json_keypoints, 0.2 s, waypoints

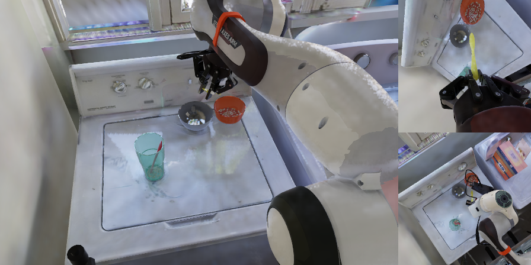R 657 81 278, 11 28 -95, -74 -62 -27, 22. Camera 24 214 804, 67 -12 -73, -18 -98 0
{"arm": {"points": [643.4, 47.1, 392.6, 672.4, 93.9, 283.9, 641.4, 68.1, 272.6]}}

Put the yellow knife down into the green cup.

{"arm": {"points": [657.5, 48.2, 417.7, 668.3, 106.0, 312.7, 651.7, 96.2, 307.5]}}
